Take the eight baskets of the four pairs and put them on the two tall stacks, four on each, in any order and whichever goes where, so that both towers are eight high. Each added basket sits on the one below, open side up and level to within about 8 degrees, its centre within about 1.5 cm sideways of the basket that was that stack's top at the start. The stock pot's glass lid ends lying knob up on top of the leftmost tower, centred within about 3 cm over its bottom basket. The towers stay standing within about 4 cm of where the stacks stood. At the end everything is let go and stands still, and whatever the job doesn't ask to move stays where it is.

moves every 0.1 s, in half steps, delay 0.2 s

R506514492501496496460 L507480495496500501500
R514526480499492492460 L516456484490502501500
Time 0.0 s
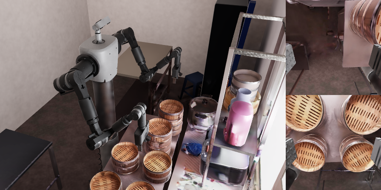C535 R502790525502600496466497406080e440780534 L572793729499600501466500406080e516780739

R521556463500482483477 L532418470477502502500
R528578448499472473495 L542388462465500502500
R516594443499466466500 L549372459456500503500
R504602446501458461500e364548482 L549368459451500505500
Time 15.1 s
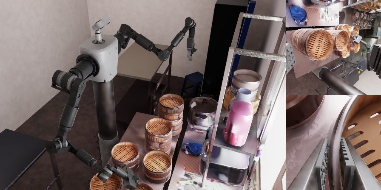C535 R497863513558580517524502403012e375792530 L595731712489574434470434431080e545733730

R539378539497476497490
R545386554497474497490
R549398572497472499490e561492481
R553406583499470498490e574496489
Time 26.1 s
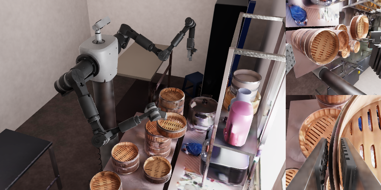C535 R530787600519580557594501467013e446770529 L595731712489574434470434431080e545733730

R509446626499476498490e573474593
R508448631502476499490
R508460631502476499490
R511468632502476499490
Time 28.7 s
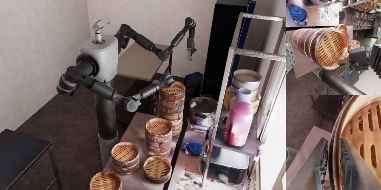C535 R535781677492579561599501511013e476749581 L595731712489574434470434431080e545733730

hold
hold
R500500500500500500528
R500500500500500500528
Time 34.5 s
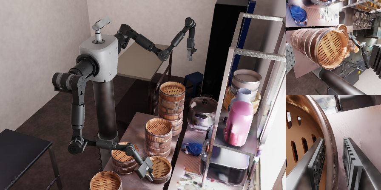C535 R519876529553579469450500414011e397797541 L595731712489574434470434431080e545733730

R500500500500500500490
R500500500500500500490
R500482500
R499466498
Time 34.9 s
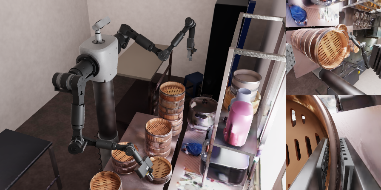C535 R519876529553579469450500413011e397797541 L595731712489574434470434431080e545733730

R516432490500496500490
R528404482500494500490
R542382475499490498490
R548376473497488499490
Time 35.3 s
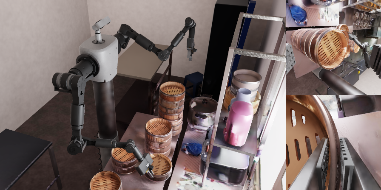C535 R522864530553580471452500412011e398794536 L595731712489574434470434431080e545733730

R551372471497486497490
R553370477499484496490
R553370481499484496490
R555370487499484496490
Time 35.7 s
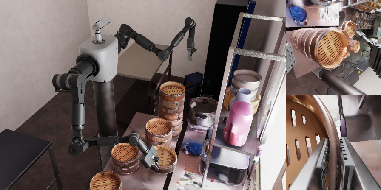C535 R531838526556580478462500407011e406787524 L595731712489574434470434431080e545733730

R556372503497482499490e565462473
R557372518497482499490e571462484
R556380544501482496490
R556386563501480496490
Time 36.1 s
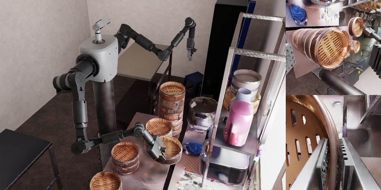C535 R541813526558580484475499403011e419779517 L595731712489574434470434431080e545733730

R550400582499478498490
R549408595499478498490
R546416605501478497490
R542418608501478497490
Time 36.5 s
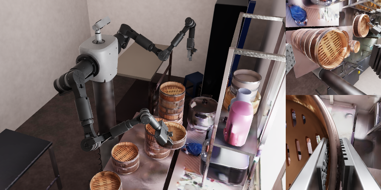C535 R551792542560580493490499401011e435772519 L595731712489574434470434431080e545733730

R537422610499476498490
R536422614501476497490
R532424616501478497490
R529426617499478498490
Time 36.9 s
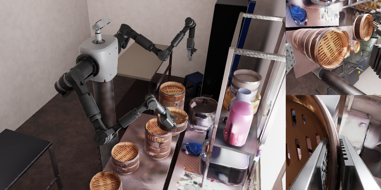C535 R559777565560580504507500400011e450765527 L595731712489574434470434431080e545733730

R527432620499478498490
R527436624501478497490
R526446629502478499490
R524454629500480500490
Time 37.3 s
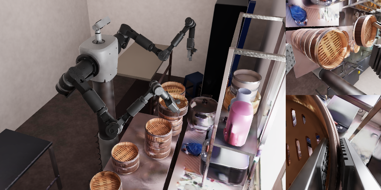C535 R564765586559580512521499402011e463758538 L595731712489574434470434431080e545733730

R524464634500480500490
R525472636502480499490e538472597
R523480636502482499490e532474597
R520486641502484499490
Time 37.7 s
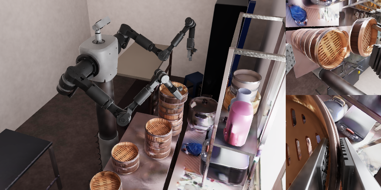C535 R569757613557580521535499406011e473750554 L595731712489574434470434431080e545733730

R521490639500484500490
R521496637500486500490
R515504614500490500490
R509508592500492500490e512462547
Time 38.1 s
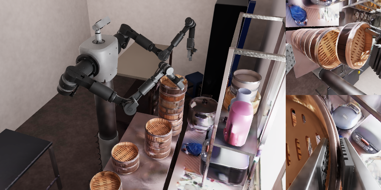C535 R575755641554579528546500411011e479744573 L595731712489574434470434431080e545733730

R503522552e507480513
R502532512
R500522500
R497508499
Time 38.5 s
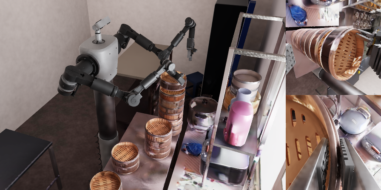C535 R576758658553579531550500413011e481739582 L595731712489574434470434431080e545733730

hold
hold
hold
R501510496
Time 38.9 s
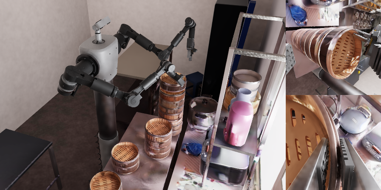C535 R576760658553579530550500413011e480740582 L595731712489574434470434431080e545733730

R500520489
R499526492
R499528496e499502479
R499524498e503496478
R502518493
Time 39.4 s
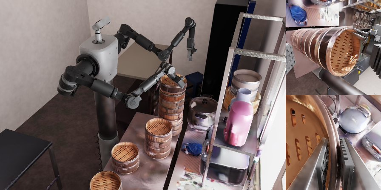C535 R576765657553579531550501413011e480742580 L595731712489574434470434431080e545733730

R501508497
hold
hold
hold
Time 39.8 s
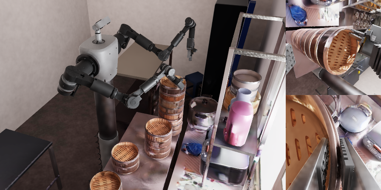C535 R576767656553579530550500413011e480742578 L595731712489574434470434431080e544733730

R500500500500498500530 L495502479497506497500
R500500500500498500530 L487502456494512494500
R500476500500500500518 L474502420486532486500
R500452500 L466502391477548478500e481532483
R495444487e515462476 L463504388474554475500e485534495
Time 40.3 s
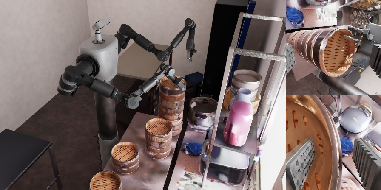C535 R576766656552580530550500413040e480740577 L592730702486571431457433440080e543735727

R486448473e511468460 L465512400475558473500
R468484435496494499500 L466508404474558475500
R451522405494490502500 L466504404474558475500
R442554395495490504500 L467504401474558475500e508490506
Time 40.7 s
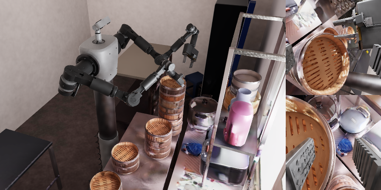C535 R572756651552579532552500415040e481738569 L585731679468561427425437481080e541738725

R438570397495488504500 L467504399474558475500e516478509
R436580402494486506500 L467512401479552476500
R435584406494486506500 L462508393479550476500
R436586410492484507500e437558423 L468506416486536484500
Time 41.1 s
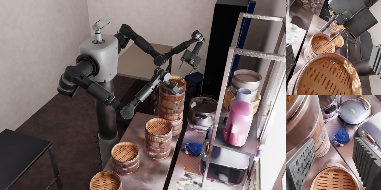C535 R559768630546582534560499420040e473748549 L578733657449555434415455528080e542734723

R434588409492482507500e432554428 L478504444494518494500e509470495
R433586413494482508500 L488500472497508497500e511488513
R432586410493482509500 L499504498
R432586410492484507500 L503504503
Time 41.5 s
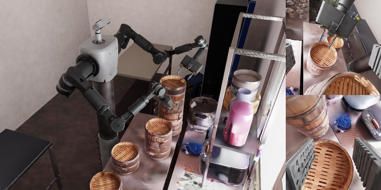C535 R544786612537586535571498430040e459758533 L572733643441554439419465547080e543727720

R432586410492484507500
R429586413492482507500 Le509500518
R428586415492482507500e422522447 Le512500521
R424586417493484509500e419520452 L504504505
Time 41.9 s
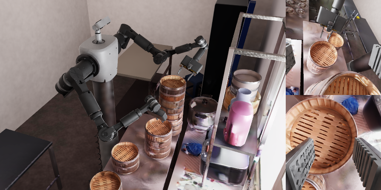C535 R532801597530589535580497439040e446762520 L572733643441554440419465547080e544727721

R421584420493486509500
R414580424494486506500
R407578429494486506500
R400574433494488506500 Le510500522
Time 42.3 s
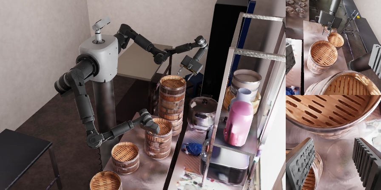C535 R516818581521592534587498451040e430765509 L573733643442555440419465547080e545727723

R400570440496490506500 Le512498523
R420554454496492506500 L501504504
R442536468497496503500 L497500499
R471516485
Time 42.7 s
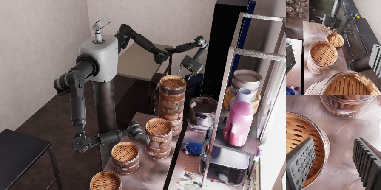C535 R495834566514594531591500459040e413764500 L573733643442555440419465547080e546726725

R490506495
hold
hold
hold
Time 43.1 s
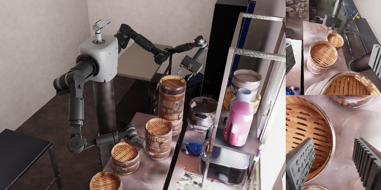C535 R492836565514594531591500459040e408763498 L573733643442554440419465547080e546726726

hold
hold
R500522506500498500495
R500542513500498500495
R499566515
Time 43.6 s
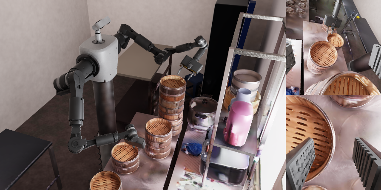C535 R492838565514594531592499460038e408765499 L572733643442554440419465547080e546726726

R499584515
R495584510
R496576506
R497556503
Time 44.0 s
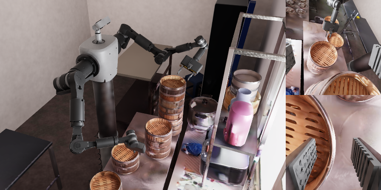C535 R492853567514594531592499461037e407770503 L572733643442554440419465547080e546726726

R497538503
R497518503
R499506503
hold
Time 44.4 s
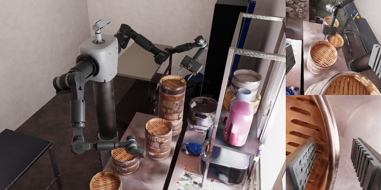C535 R492862567513594531592500460037e407773507 L572733643442554440419465547080e546726726

hold
hold
hold
R500500500501500502464
R500500500500500500464
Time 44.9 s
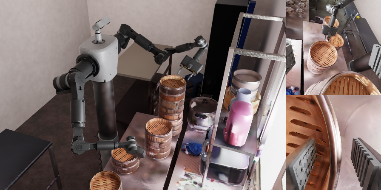C535 R492862567513594531592500460037e407774507 L572733643442554440419465547080e546726726

R500500500500500500481
R498500501501500502490
R500498500500500500490
R498500501500500500490
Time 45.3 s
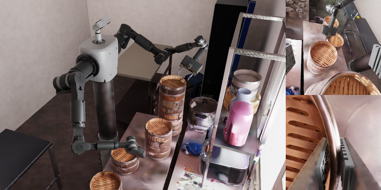C535 R492862568513594531592500460011e407774507 L572733643442554440419465547080e546726726

R500484500
R500468500
R514440486500504500490
R528416471500508500490
R546402456499512498490
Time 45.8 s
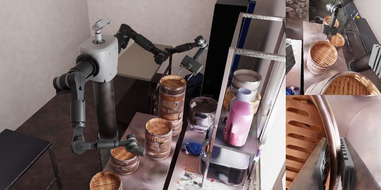C535 R492856568512594532592502460011e408771505 L572733643442554440419465547080e546726726

R554396449499516498490
R560394447499520496490
R560394449499522496490e526470482
R557390452499522498490e530472487
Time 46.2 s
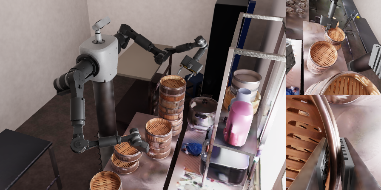C535 R502835559516594530586501449011e413764500 L572733643442554440419465547080e546726726

R557390457499524498490
R566396483499524498490
R571404509499522498490
R579430555501522497490
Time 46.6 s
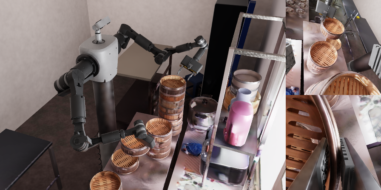C535 R513813549520595525575501434011e421758499 L572733643442554440419465547080e546726726

R582454588501522497490
R578474608501520497490
R576484613501518497490e589528596
R573494616502516499490e583526604
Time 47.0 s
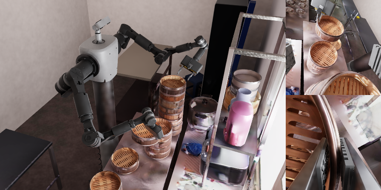C535 R530803563526594520561500421011e438758509 L572733643442554440419465547080e546726726

R572498621504516499490
R558504598502510499490
R542512576502506499490
R521524541
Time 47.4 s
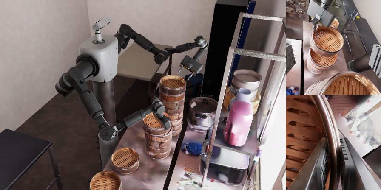C535 R543803582528594518552500415011e452762525 L572733643442554440419465547080e546726726

R503532516
R499520503
R498506501
hold
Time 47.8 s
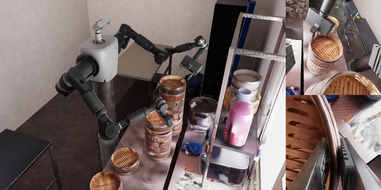C535 R547808590529594518550501414011e456763533 L572733643442554440419465547080e546726726

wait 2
R497510503
R493520505
R493524505
R497526503
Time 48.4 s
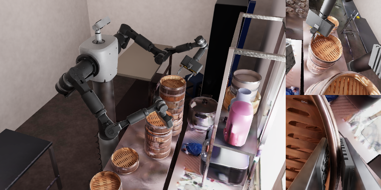C535 R547810591529594518550501413011e455764533 L572733643442554440419465547080e546726726

R498522501
R498516501
R498508501
hold
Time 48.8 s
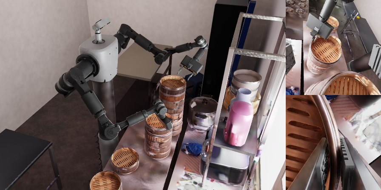C535 R547814591529594517550500413011e454766534 L572733643442554440419465547080e546726726

hold
hold
R500500500500500500530
R500500500500500500530
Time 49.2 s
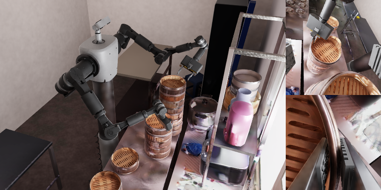C535 R546815591529594517550500413011e453766534 L572733643442554440419465547080e546726726

R500474500500500500518
R500448500
R491442486499498498500
R480446473499496498500
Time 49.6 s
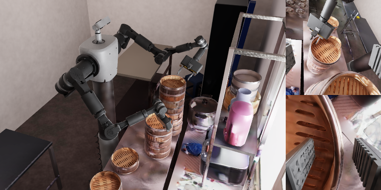C535 R546810591529594518550501413040e453765532 L572733643442554440419465547080e546726726

R450478441499488498500
R421508415498478501500
R406550414496474501500
R403574428498472501500e391528432
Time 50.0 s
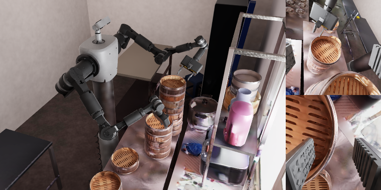C535 R535804582527594521559501420040e446764522 L572733643442554440419465547080e546726726

R402596450499468503500e396532452
R408610467499466503500
R407614476499468503500
R408614480499470503500
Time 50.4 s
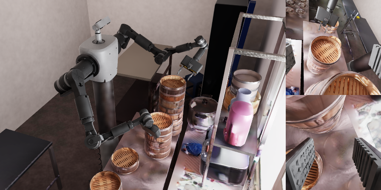C535 R517821572522594527578499438040e427768510 L572733643442554440419465547080e546726726

R409612481499472503500
R411608483499476503500
R431582486499484504500
R452558489499492504500
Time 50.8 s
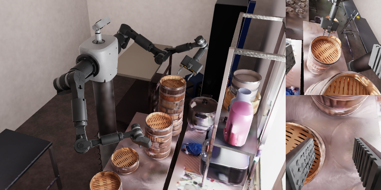C535 R501841569517594531589498455040e413771506 L572733643442554440419465547080e546726726

R477528495
R490508497
hold
hold
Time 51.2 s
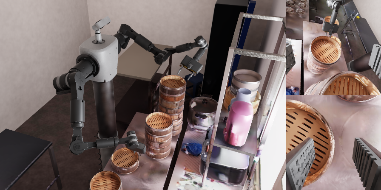C535 R493851567514594531592500460040e406773506 L572733643442554440419465547080e546726726

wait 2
R496522501500500500495
R495544504500500500495
R491568505
R491584505
R491584505
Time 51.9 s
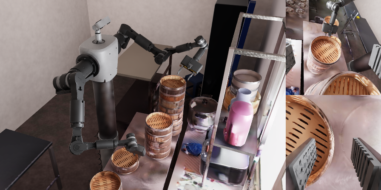C535 R492860566514594530592499460037e405775508 L572733643442554440419465547080e546726726

R496576506
R498556505
R498536505
R499518503e495512515
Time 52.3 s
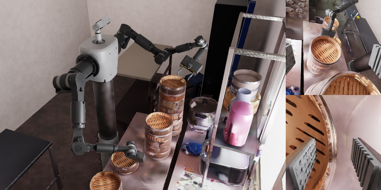C535 R491874567514594530592500460037e405779513 L572733643442554440419465547080e546726726

R499504503e493508509
hold
hold
hold
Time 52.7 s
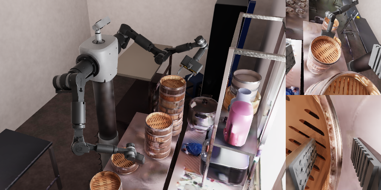C535 R491878567513594531592500460037e405782516 L572733643442554440419465547080e546726726

R502500499502500499464
R502500499502500499464
R499500498500500500481
R500500500500500500491
